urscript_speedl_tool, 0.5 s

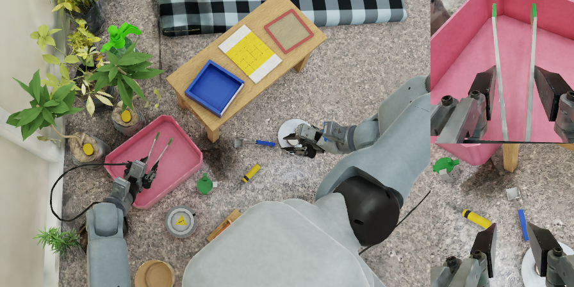R 211 1246 322, -62 77 15, 25 1 97, 32. L -206 1355 293, 32 64 70, 91 -1 -41, 36. Camera 1436, 0 97 25, 100 0 0

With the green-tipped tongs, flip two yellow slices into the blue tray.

speedl(in_tool([0.000, 0.000, 0.000, 0.00, 0.00, 0.00]), a=5) # right
rq_move(173) # right
speedl(in_tool([-0.025, 0.011, -0.111, 0.18, -0.08, -0.18]), a=5) # left
rq_move(172) # left
